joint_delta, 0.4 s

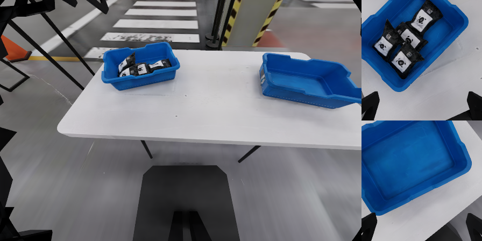R joints -148 66 134 -110 -95 -80 90, 479 -455 249, 23 -23 -95, -70 -72 0, 100. L joints 109 -56 -80 110 98 29 -87, 547 233 271, 38 -19 -90, -46 -89 -1, 99. Torso joints 171. Base. Camera 216 28 331, 50 0 -87, 0 -100 0

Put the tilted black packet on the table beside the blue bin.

R500500500500500500500499 B520500500
